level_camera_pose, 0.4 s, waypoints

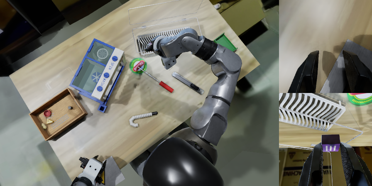R 47 727 305, -32 86 39, -80 -2 -60, 21. L -148 805 -132, 30 79 54, 87 0 -49, 31. Camera 835, 0 99 16, 100 0 0
R512682326468586539420498440021 L463701217530579554587500451031

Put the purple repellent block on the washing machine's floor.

R487691298438571532453499412000 L463701217530579554587500451032
